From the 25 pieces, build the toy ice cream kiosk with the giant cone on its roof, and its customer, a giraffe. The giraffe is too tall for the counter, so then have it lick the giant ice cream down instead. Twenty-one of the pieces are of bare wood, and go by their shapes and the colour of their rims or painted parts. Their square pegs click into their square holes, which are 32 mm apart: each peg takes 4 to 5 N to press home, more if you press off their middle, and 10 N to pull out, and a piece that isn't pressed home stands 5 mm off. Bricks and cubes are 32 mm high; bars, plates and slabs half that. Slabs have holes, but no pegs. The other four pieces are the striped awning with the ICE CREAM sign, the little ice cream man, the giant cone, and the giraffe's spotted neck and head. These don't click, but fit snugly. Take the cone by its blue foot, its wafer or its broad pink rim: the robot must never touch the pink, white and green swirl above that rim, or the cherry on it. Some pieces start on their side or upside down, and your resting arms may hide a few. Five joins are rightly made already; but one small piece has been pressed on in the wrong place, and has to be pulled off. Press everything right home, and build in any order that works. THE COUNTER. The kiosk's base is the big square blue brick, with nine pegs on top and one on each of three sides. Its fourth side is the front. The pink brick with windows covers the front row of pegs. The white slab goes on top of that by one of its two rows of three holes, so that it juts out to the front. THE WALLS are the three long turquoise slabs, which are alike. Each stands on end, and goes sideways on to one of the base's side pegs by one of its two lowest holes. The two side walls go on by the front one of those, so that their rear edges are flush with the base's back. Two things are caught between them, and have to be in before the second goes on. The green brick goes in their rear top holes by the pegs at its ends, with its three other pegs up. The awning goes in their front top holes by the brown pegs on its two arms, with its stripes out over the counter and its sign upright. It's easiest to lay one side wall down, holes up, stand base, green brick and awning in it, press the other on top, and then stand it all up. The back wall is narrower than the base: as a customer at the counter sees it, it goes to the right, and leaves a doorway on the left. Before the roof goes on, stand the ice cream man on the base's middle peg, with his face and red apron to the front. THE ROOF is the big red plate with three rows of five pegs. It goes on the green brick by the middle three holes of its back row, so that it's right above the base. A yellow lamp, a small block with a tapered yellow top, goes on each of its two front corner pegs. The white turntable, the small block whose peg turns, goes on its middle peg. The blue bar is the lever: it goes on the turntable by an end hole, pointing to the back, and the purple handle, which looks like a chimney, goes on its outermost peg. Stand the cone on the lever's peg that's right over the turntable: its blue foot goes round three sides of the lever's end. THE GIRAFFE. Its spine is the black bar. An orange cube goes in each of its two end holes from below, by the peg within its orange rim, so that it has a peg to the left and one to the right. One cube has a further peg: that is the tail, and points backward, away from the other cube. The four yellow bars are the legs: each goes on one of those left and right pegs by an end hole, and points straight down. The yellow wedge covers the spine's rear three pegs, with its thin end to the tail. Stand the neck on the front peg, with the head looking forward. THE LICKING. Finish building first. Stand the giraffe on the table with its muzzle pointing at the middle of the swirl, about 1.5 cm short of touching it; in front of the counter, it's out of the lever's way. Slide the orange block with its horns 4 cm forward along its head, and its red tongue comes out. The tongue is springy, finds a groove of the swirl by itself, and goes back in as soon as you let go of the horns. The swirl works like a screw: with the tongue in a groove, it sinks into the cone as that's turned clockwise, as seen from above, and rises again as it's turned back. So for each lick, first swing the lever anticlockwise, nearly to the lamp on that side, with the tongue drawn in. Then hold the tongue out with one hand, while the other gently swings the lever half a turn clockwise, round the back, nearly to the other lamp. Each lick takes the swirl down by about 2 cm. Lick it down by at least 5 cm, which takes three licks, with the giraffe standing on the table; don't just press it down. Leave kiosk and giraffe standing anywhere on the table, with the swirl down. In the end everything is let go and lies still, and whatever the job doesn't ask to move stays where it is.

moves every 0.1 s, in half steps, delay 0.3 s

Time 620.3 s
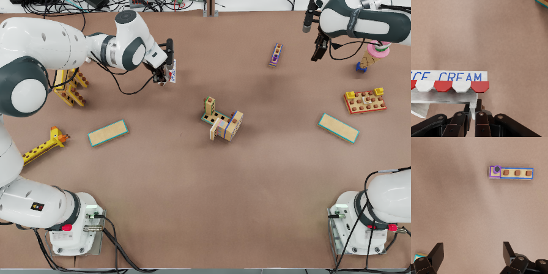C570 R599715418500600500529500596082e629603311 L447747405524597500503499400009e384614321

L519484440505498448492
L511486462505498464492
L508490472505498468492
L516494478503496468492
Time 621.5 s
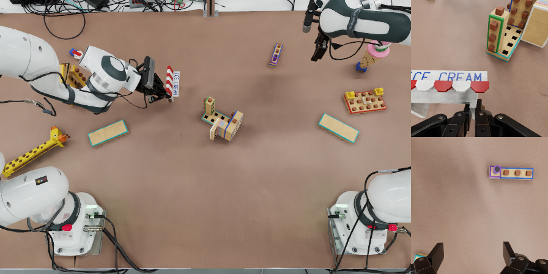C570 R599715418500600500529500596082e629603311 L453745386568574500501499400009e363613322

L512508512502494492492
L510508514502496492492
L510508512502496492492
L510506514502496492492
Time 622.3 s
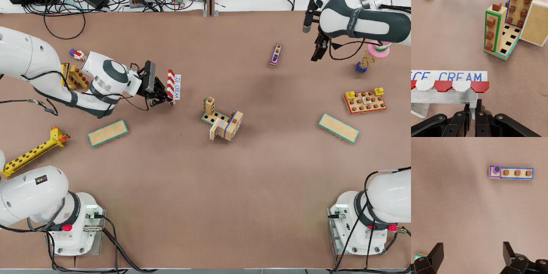C570 R599715418500600500529500596082e629603311 L454748385569573500501499400009e361616325

L510498516500494492492
L510496516500494492492
L510496516500494492492
L510496516500494492492
L510496516500494492492
L510496516500494492492
L512496516502496494492
L510498514502498496492
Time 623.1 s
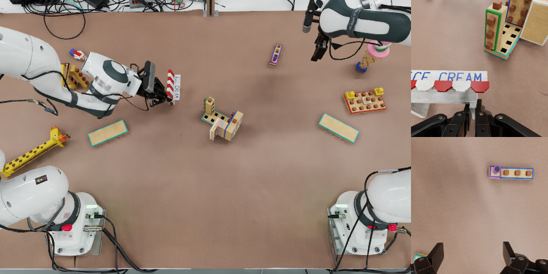C570 R599715418500600500529500596082e629603311 L454749385569573500502499400009e360616325

L508500510
L506500506
L504500506
L504500504
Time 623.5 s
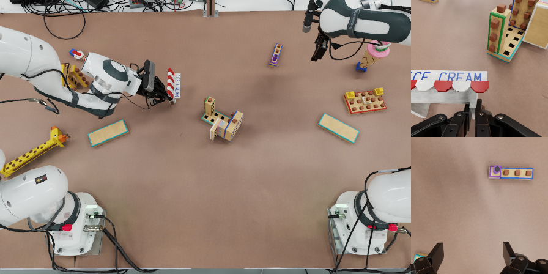C570 R599715418500600500529500596082e629603311 L455748386570571502503499400009e359617326

L504500504
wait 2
L504508506
L506516512502498498492
L506522510
L508526508
R490492498502502498468 L508522504
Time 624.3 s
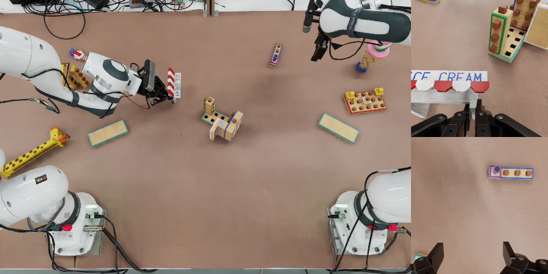C570 R599715418500600500529500596082e629603311 L455749387570571502503500400009e359618327

R480482494502504496468 L506518504
R456466487502512490469 L504514502
R440452479504518486485 L502510502
R456456479504514486500 L502508502
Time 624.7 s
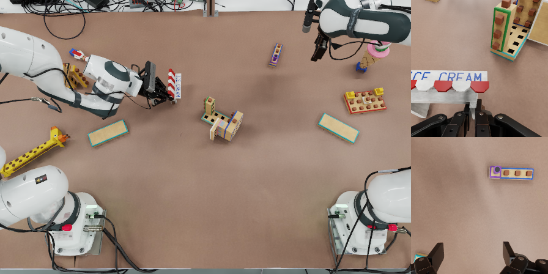C570 R598715418500600500529500596065e629603311 L455752388571570503504500400009e358621329

R452456477506516484500 L502506502
R452458473508520482500 L502506502
R442456471508522478500 L500506502
R454464477506518482500 L500506502
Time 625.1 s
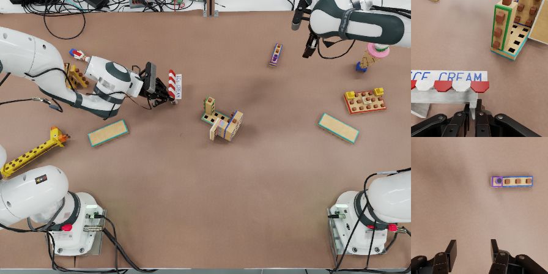C570 R588710416504600501536498593050e626602309 L456753388571570503504500400009e357622330

R450466477510518482500 L500506502
R448466477512520482500 L500508502
R440466473516524480500 L500508500
R454470477512518484500 L500508500
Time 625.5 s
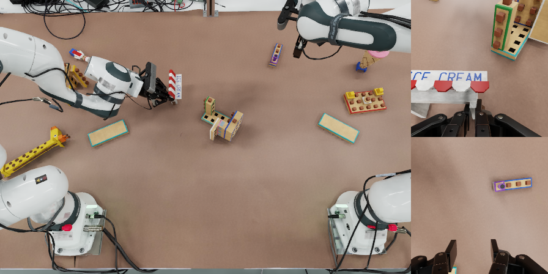C570 R578705412511599504544492589050e623602307 L456753388572570503504500400009e357623331

R450470475514518486500 L502508500
R448470477518520486500 L502506500
R440468475522522484500 L500508500
R452472479518518486500 L500508500
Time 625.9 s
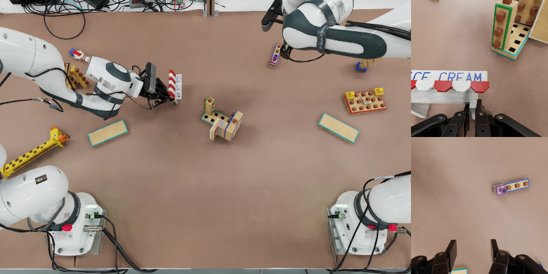C570 R568702408518598508551484584050e620601306 L456753388572570503504500400009e357623331

R446474479518518488500 L500508500
R442474483522520490500 L500508500
R432474483524522488500 L500508500
R446482487520516490500 L500508500
